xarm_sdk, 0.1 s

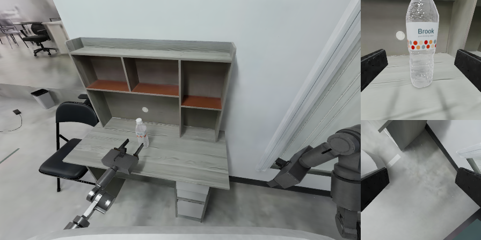R 401 -424 498, 25 2 -97, 61 -78 14, 94. L 643 275 440, 94 -34 -1, -34 -94 0, 94. Base. Camera 58 2 1096, 78 0 -63, 0 -100 0
right.set_servo_cartesian([401.4, -424.1, 497.7, 171.9, -12.2, 39.4])
right.set_gripper_position(848)
left.set_servo_cartesian([643.2, 275.0, 439.5, 167.3, -89.6, -7.2])
left.set_gripper_position(850)
base.move(0.0, 0.0, 0.0)

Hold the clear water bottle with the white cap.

right.set_servo_cartesian([401.5, -424.2, 497.6, 171.9, -12.1, 39.3])
left.set_servo_cartesian([664.6, 265.0, 436.7, 162.4, -89.4, -2.4])
left.set_gripper_position(840)
base.move(0.0, 0.0, 0.1)
